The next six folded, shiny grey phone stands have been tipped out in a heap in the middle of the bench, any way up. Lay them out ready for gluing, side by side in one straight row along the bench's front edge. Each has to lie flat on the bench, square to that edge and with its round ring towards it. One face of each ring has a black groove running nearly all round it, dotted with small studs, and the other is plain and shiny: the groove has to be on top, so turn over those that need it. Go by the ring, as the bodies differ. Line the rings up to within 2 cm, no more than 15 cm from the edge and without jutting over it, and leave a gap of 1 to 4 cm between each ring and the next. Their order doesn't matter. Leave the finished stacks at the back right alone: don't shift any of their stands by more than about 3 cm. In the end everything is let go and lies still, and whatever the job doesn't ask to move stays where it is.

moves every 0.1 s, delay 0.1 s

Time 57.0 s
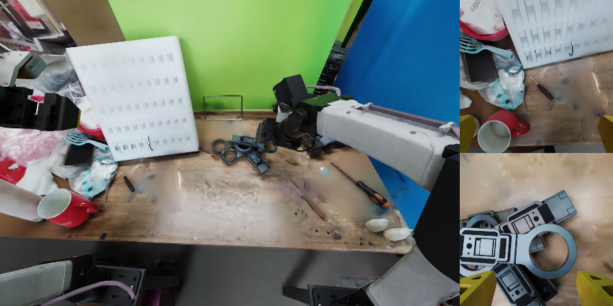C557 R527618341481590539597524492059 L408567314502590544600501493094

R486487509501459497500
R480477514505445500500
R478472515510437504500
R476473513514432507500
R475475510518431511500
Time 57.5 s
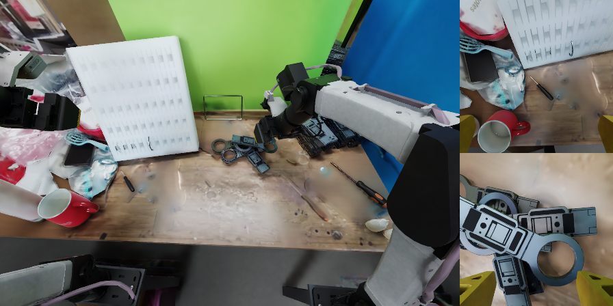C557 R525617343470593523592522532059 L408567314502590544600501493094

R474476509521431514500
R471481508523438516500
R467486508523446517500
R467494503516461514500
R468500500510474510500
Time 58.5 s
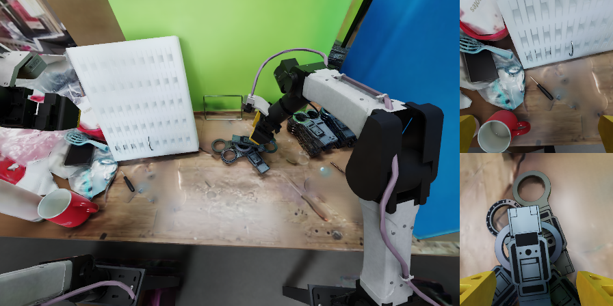C557 R513616346441581501523516596059 L408567314502590544600501493094

R491488499502496503500
R492491499502497502500
R494494499
R497498499
hold
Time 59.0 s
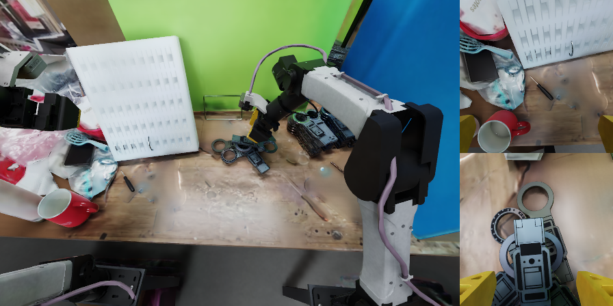C557 R510614346439580501519514597059 L408567314502590544600501493094

hold
hold
R512507498500499499500
R523515495499497498500
R529524491498494497500
R533529490498494497500
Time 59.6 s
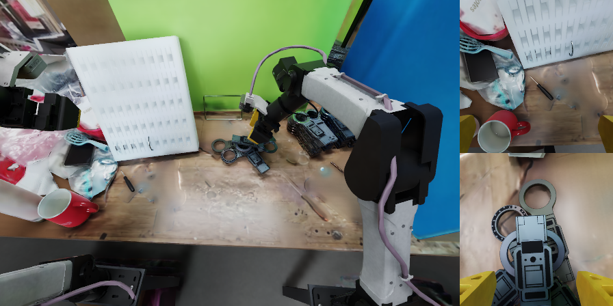C557 R511615345440580500517513598059 L408567314502590544600501493094

R521528492498495497500
R508527492497496498500
R500523493497497498500
R499524493496498498500
R499520493496499498500
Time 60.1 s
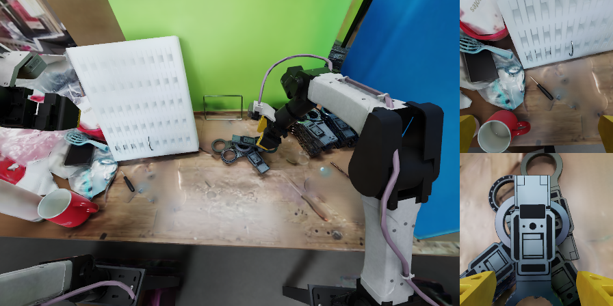C557 R518621344441581495512514598059 L408567314502590544600501493094

R499516494497499498500
R501514495
R501513496
R502513496
R502513496
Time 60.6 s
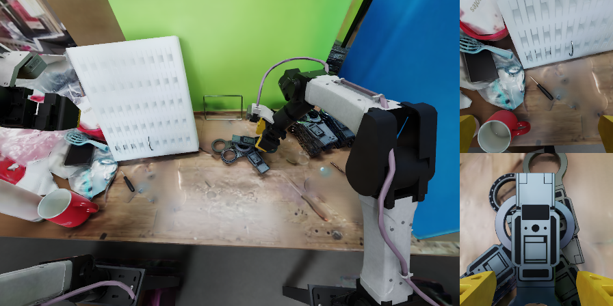C557 R517623343441581494511515598059 L408567314502590544600501493094

R502512496
R501508497
R501504499500500499484
R501501500500500499484
R501501500500500499460
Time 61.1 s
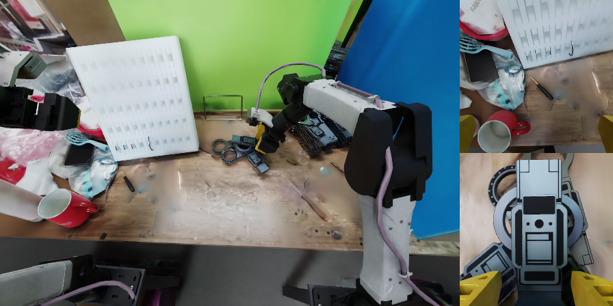C557 R517626342442581492511517598047 L408567314502590544600501493094

R501500501500500500460
R500500500500500500469
R500500500500500500469
R501494500501500500469
R501488501503501501490
R502474501505503502490
R503461501507505503490
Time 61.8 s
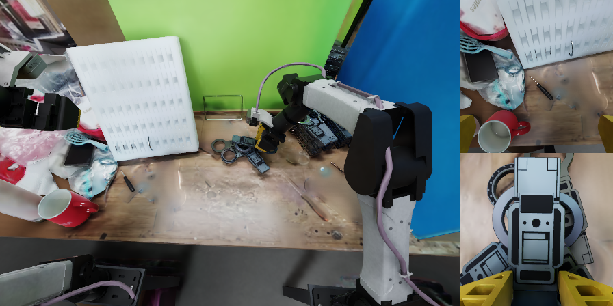C557 R517626342442581492511517598032 L408567314502590544600501493094

R501453498501519508490
R498447498496534513490
R495447492488540518490
R494451487481541522490
R494460487480534522490
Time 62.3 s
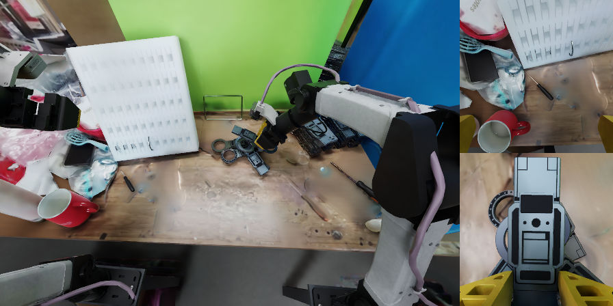C557 R516618341436576510536518592032 L408567314502590544600501493094

R496466489481527519490
R497470493487517514490
R499471497494510510490
R500472500499506508490
R500472501502503507490
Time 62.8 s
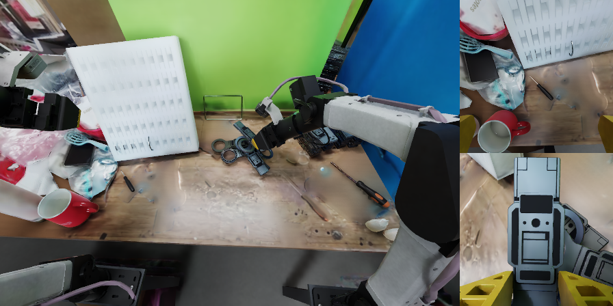C557 R515615339430570514555540573032 L408567314502590544600501493094

R500472501503502506490
R500472502504501506490
R501476502504501505490
R500484501503500503490
R500495500
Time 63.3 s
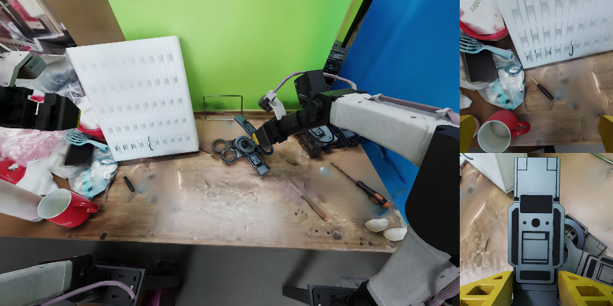C557 R515609339427566518555541573032 L408567314502590544600501493094

hold
hold
hold
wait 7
R492494490496507503490 L517505500505496493480
R484486480492514506490 L533510500509492485480
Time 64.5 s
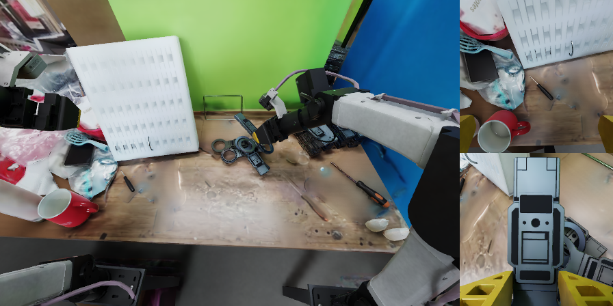C557 R515608339426564519554541573032 L408567314502590544600501493090

R478478469484524513490 L555513496514487469490
R471469465479531518490 L568512493518483456500
R473470465471535525490 L573512490513485444500
R477477468464536530490 L572514487506488437500
R481484471458533535490 L568515488496495435500
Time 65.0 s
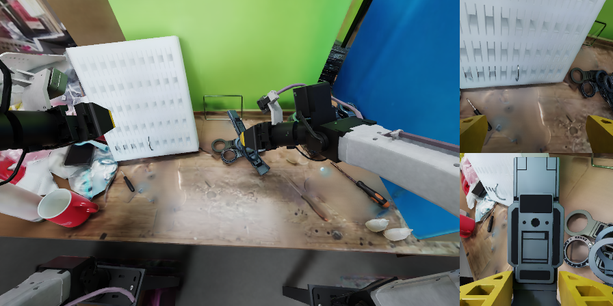C557 R505597329419549533559562552032 L429574315529568567592460502075

R482487472455529538490 L567516486490501436500
R482486471452523541490 L563514486484508440500
R481484471451519543490 L560513484480513445500
R478481469451513543490 L554512485477516452500
R476480467450508542490 L552513486475519458500
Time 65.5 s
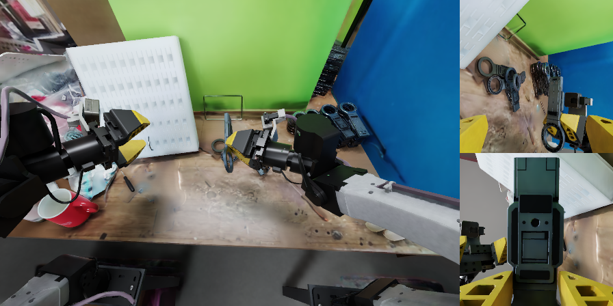C557 R497589317410516540521598507032 L453579315570532564540408502075

R479483472461506529490 L549516490475518468500
R483486479472506517490 L548518493477517475500
R492489492485507508490 L542515498480514485500
R499492500492507505490 L535515503482511493500
R503498506496507502490 L522506503489507497500
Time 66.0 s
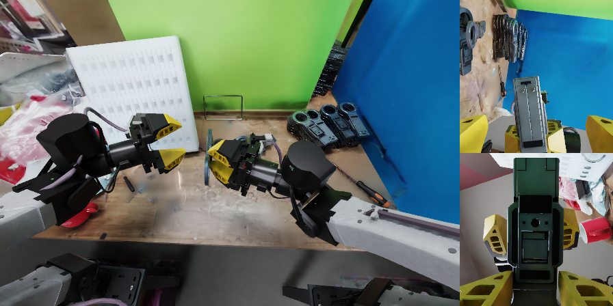C557 R488583306407502537491596473032 L470584314588516544509402518075

R503500505497506501490 L513489503499504497500
R502499503498505501490 L508480502504503497500
R502499503499504501490 L507482501505503498500
R502500502499503500490 L506483501504503498500
L506484500504503498500
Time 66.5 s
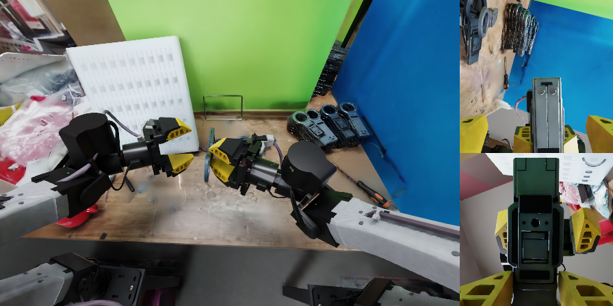C557 R489583307409502541488594469032 L474590315590521538509405530075

L505488500503502499500
L503494499
L501497500
hold
hold
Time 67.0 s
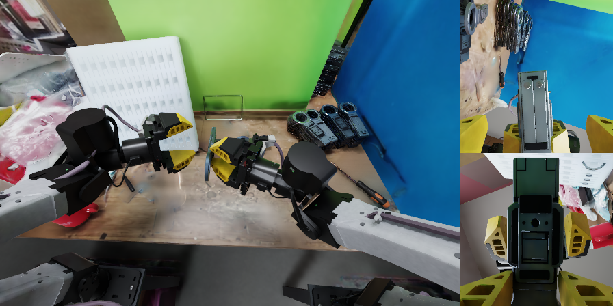C557 R489583307410502543488594469032 L476586315591518537508404527075

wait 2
L503497504499501500500
L507493507499502501500
L510493510498504501500
L512495511497504501500
L512510509497504501500
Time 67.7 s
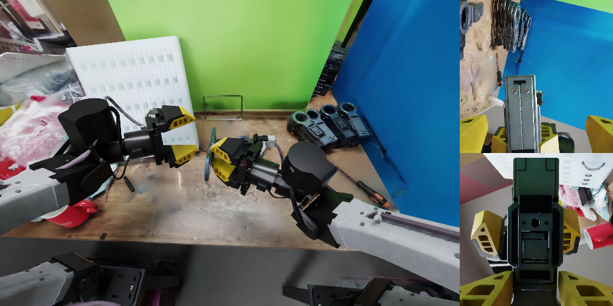C557 R489583307410502543488594469032 L478583317592519535509405529075

L511522506498503501500
L513523504498503502500
L515519502497504502500
L513513502498503502500
L511506504500502501500
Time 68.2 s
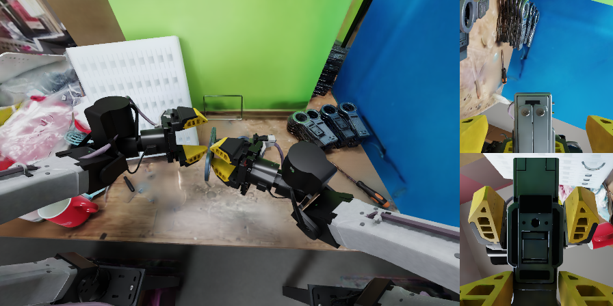C557 R489583307410502543488594469032 L483588320593522530512406532075

L507502504
L504501503
L501502502
L501502502
L501502502
L501502502
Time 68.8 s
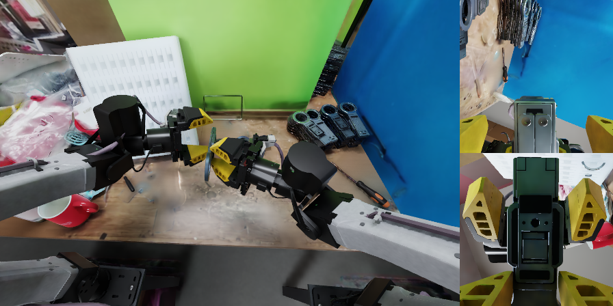C557 R489583307410502543488594469032 L486589320594522527513406532075

L501502502500500501480
L500502502500499501480
L500501502500499500460
L500502501500500500460
L500502500500500500460
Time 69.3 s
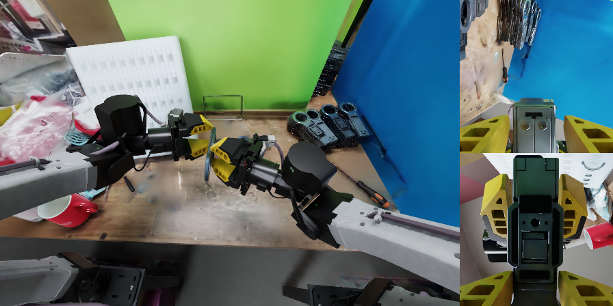C557 R489583307410502543488594469032 L486589321594522528513406532036

L500501500500500500470
L500501500500500500470
L500501500500500500470
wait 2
R499500500500500500518
R499500500500500500518
R499500500500500500515
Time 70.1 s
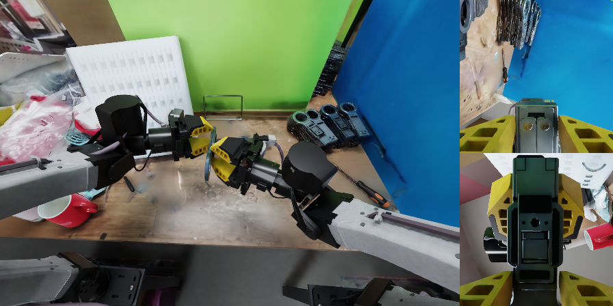C557 R489583307410502543488595470040 L486590321594522528513406532032

hold
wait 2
R512500495501503499500 L487498495501497502490
R525500490503505497500 L475496491503494503490
R532503490507509488500 L463504488507490514490
R532503495511513479500 L456512489510488525490
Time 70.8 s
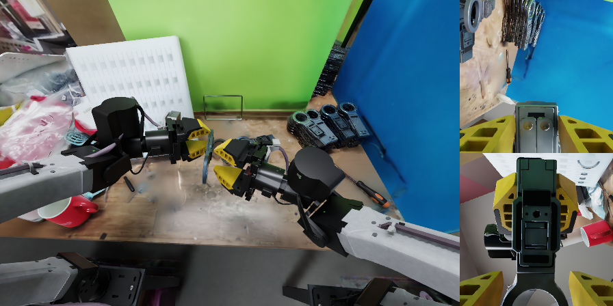C557 R491583304410504543489594469048 L484590319593524528515407533032

R534505502515515471510 L453526492514490536490
R536504505519514468510 L451534496517493544490
R536500508521511464505 L451539500518498549490
R536493510523508461500 L451538503518503552490
R539493511522503456500 L452536505517510554490
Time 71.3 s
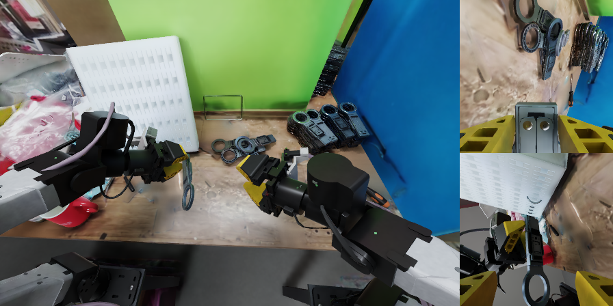C557 R507592298426540554530592473057 L465607311566566537558425531032

R543496511520499453500 L455538504513516555490
R549500511516493449500 L456544504508520555490
R554503511512488445500 L456548502503522555490
R561507512506480445500 L463543502502519543490
R566513513500475444500 L470537503502515532490
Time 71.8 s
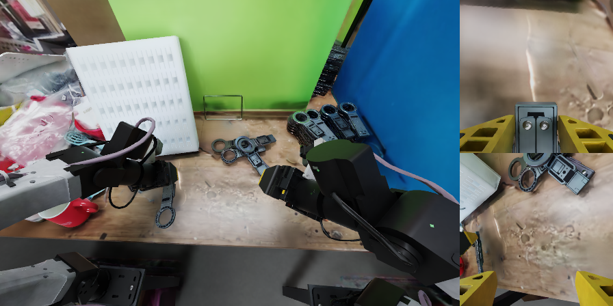C557 R524596294461577551583553485057 L449627309520592533597476507032

R568517511497473453500 L479529502500509520490
R567517509495472461500 L483530495494505515490
R556513507497479475500 L488525493493502510490
R542509506500485486500 L492519495494501507490
R524505503501490493500 L494510497497500505490
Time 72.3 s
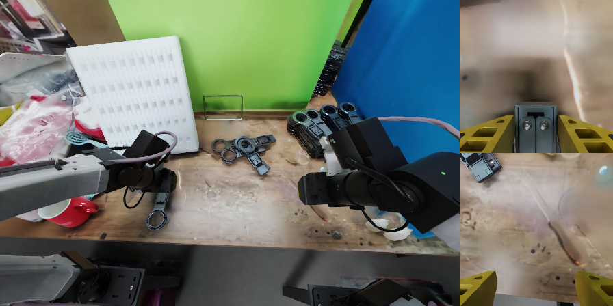C557 R549604295493593535600505506057 L444637310503596529600498497032

R512505499500493496500 L495505498498500503490
R504503500500496498500 L496502499
R503504500 L497502499
R503504500 L497502499
R503503500 L496502499
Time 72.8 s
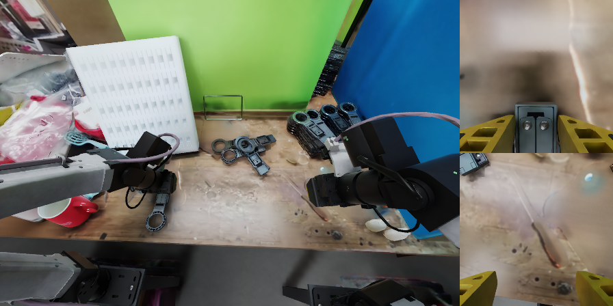C557 R553605295496593536599499513057 L443639310502596527600499496032

R502502501 L497502499
L497502499
L497501499
L497501499
L497501500
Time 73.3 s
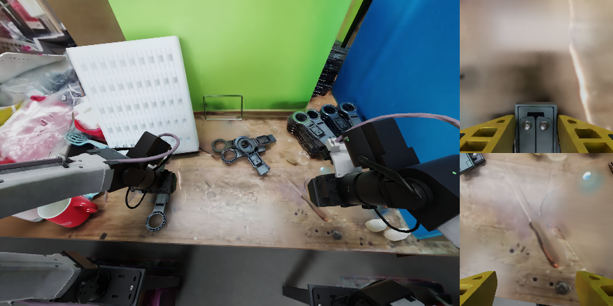C557 R553606295496593535599499513057 L443639310502596527600500496032

L497501500
L498501499
L498501499
L498501499
L499501499
hold
L499501499
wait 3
L500500499500500500524
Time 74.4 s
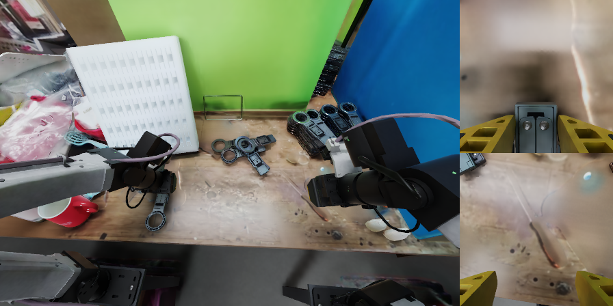C557 R553606295496593535599499513057 L443639310501596527600500496032

L500498499501500500524
L500497499502500500520
L502494500503500498500
L503489499505501496500
L504483498507501494500
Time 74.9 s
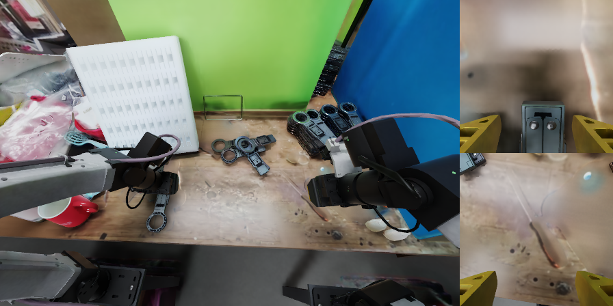C557 R553606295496593535599499513057 L441639310498596527600503497054

L511471499509501493500
L518462502509502493500
L539457513507506494505
L560451530508510494500
L576452542508518494500
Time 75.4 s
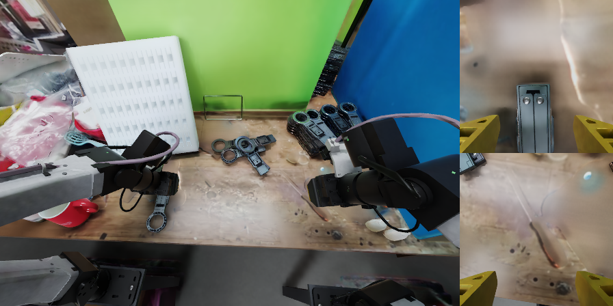C557 R553606295496594535599499513057 L446630309500595531600503491057

L577460539506525496500
L576467536504531498500
L579467535504537498500
L582469535505541497500
L584470533506544497500
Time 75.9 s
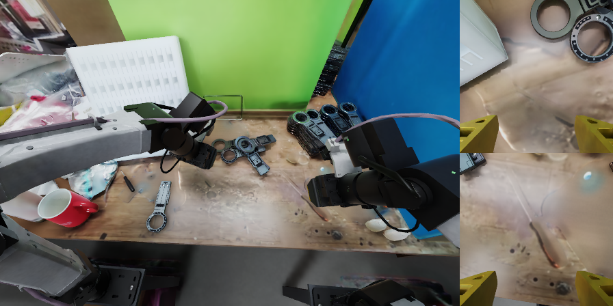C557 R553606295496594535599499513057 L475618326509594534592505460058

L582474531506545497500
L582476530506545497500
L574485527506539496500
L568492524505533495500
L547505513502523496500
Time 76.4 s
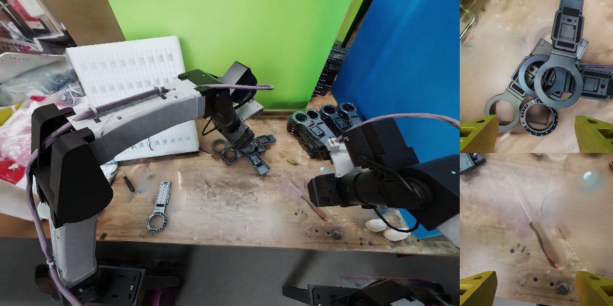C557 R553606295496594535599499513057 L503614342523593530563510423058

L532513506500514497500
L520506499499509496500
L517495498500506495500
L516486497501505493500
L516484497501504493500
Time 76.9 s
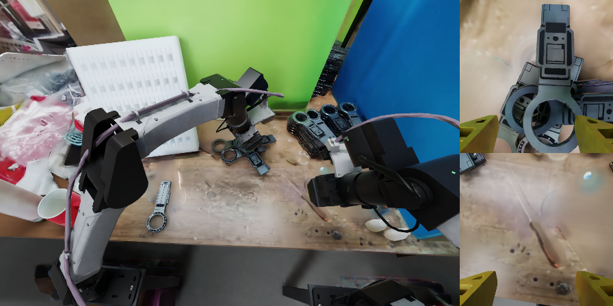C557 R553606295496594535599499513057 L509622345523594526552511415058

L515486496500504493500
L515485496500504493500
L513487497500503494500
L510490498501502496500
L505494499
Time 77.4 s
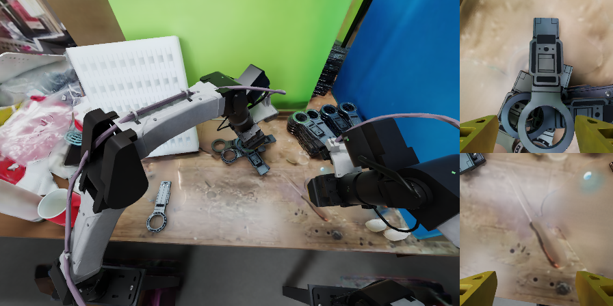C557 R553606295496594535599499513057 L512619345528593525550508414058

L502496500
L500496501
L499497501
L499497501
L499497501
L499497501
L499497501
L499497501
L499497501
L499497501
L499497501
L502508502
L506520503500500502500
L507529503499500503500
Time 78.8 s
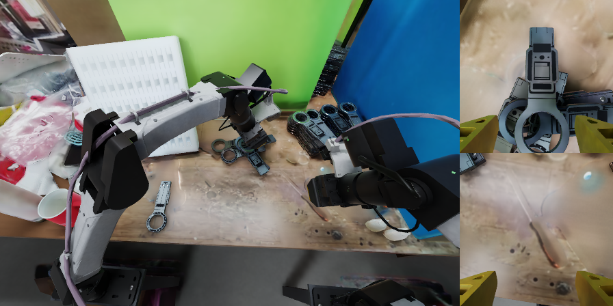C557 R553606295496594535599499513057 L514618345531591526550508414058

L507538502498500504500
L507542503497500504500
L505542502496500505500
L503536502496500504500
L503530502497500504500
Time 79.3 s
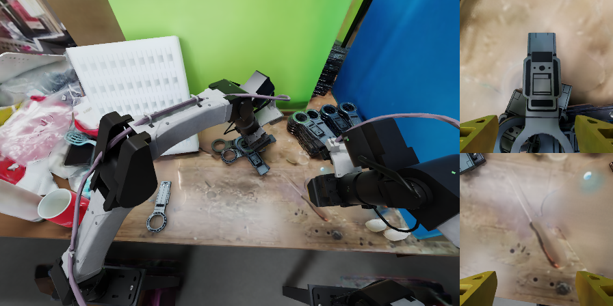C557 R553606295496594535599499513057 L517625347530592527549509413058

L502525500497500503500
L501523499497500503500
L500523498497500503500
L500523498497500503500
L500523497497500503500
L500523497497500503500
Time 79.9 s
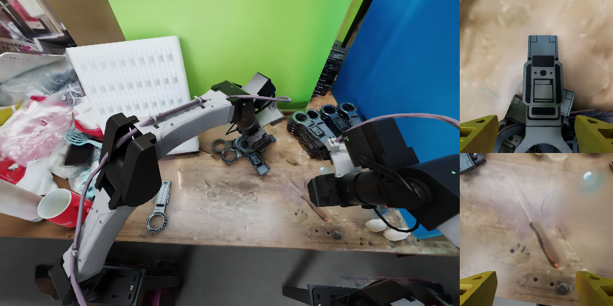C557 R553606295496594535599499513057 L518626348530592527549509413058

L499521498497500503500
L499513498
L500505500499500501485
L500499500500500500485
L500498500501500500460
